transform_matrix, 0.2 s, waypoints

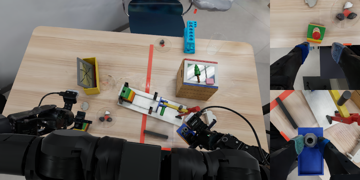R 161 -152 116, 36 44 -82, 77 -64 -1, 22. L 145 270 141, 23 -1 -97, -5 -100 0, 38. Camera -6 22 863, 38 5 -92, 13 -99 0
right matrix: 0.526 0.772 0.357 0.161 0.634 -0.636 0.440 -0.152 0.567 -0.005 -0.824 0.116; gripper: 0.022
left matrix: 0.972 -0.046 0.230 0.145 -0.045 -0.999 -0.009 0.270 0.230 -0.001 -0.973 0.141; gripper: 0.038

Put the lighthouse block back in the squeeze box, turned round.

right gripper: 0.000
left matrix: 0.972 -0.040 0.231 0.145 -0.042 -0.999 0.003 0.274 0.230 -0.013 -0.973 0.142
